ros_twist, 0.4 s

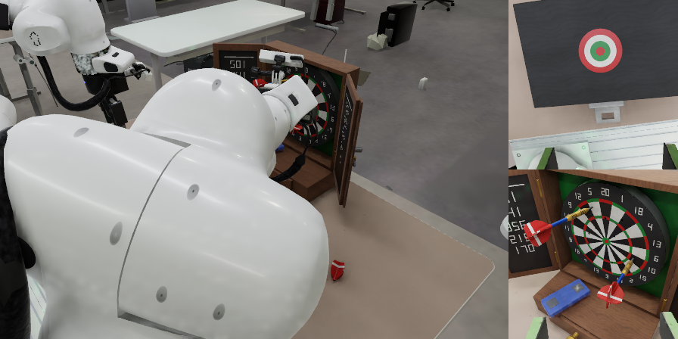R 491 -142 320, 77 54 -34, 58 -82 0, 82. L 252 219 205, 9 -1 -100, -10 -100 0, 82. Camera -81 -697 720, 54 61 -58, 75 -66 0

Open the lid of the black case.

right_twist: {linear: {x: 0.034, y: 0.065, z: 0.012}, angular: {x: 0.16, y: 0.23, z: -0.25}}
right_gripper: {position: 0.038}
left_twist: {linear: {x: -0.038, y: 0.004, z: -0.100}, angular: {x: 0.02, y: 0.18, z: 0.04}}
left_gripper: {position: 0.064}
